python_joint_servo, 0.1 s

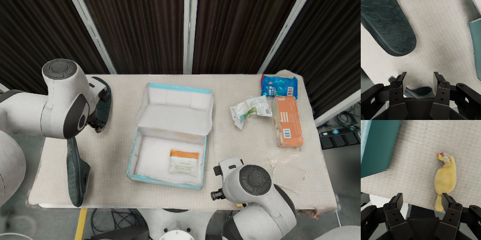R joints 51 -17 -44 -175 -34 159 -26, 269 -162 79, -1 0 -100, 36 -93 0, 65. L joints 31 -7 -23 -145 10 137 -22, 437 341 185, -4 16 -99, -39 -91 -13, 44. Camera 189 -9 903, 39 5 -92, 11 -99 -1
right.servo_j([0.886, -0.295, -0.762, -3.054, -0.594, 2.774, -0.450])
right.gripper.move(0.065)
left.servo_j([0.545, -0.116, -0.402, -2.527, 0.177, 2.391, -0.379])
left.gripper.move(0.044)

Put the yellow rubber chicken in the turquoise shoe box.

right.servo_j([0.962, -0.155, -0.906, -3.004, -0.463, 2.879, -0.656])
